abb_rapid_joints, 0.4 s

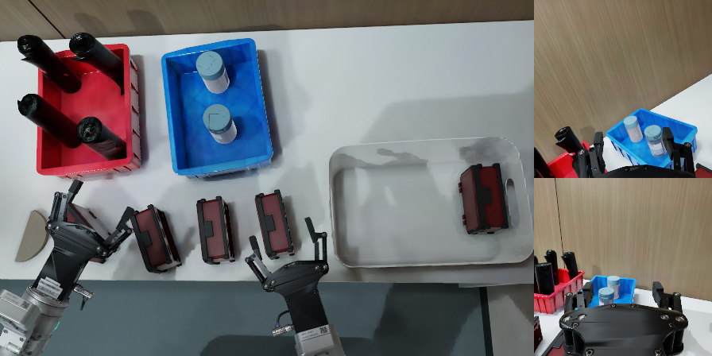R joints -1 20 -12 -102 17 2 3, 539 -153 222, 94 33 1, 33 -94 3, 71. L joints -14 21 26 -95 -11 2 -1, 576 95 250, 90 -42 5, -40 -88 -24, 71. Camera 459 -194 861, 25 10 -96, 4 -100 -9
T_ROB_R: MoveAbsJ [-0.9,20.2,-12.5,-102.0,17.0,2.4,3.0], vmax, fine, tool0;
T_ROB_R: g_MoveTo 70.8;
T_ROB_L: MoveAbsJ [-13.8,21.0,26.4,-94.8,-11.2,1.9,-0.7], vmax, fine, tool0;
T_ROB_L: g_MoveTo 70.8;

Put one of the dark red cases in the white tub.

T_ROB_R: MoveAbsJ [-0.8,20.8,-12.2,-107.4,18.3,15.5,0.7], vmax, fine, tool0;
T_ROB_L: MoveAbsJ [-12.1,23.8,22.9,-101.1,-16.0,14.4,-1.1], vmax, fine, tool0;
